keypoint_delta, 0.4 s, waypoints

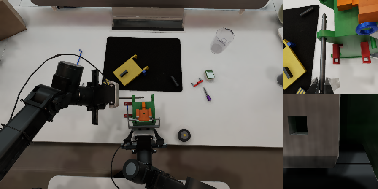R 9 726 132, -1 27 96, 100 -1 1, 76. L -97 591 211, 66 72 21, 2 26 -96, 6. Camera 756, 0 94 35, 100 0 0

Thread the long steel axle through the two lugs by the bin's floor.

R500500500540500501460500499 L521499501498500507498504495
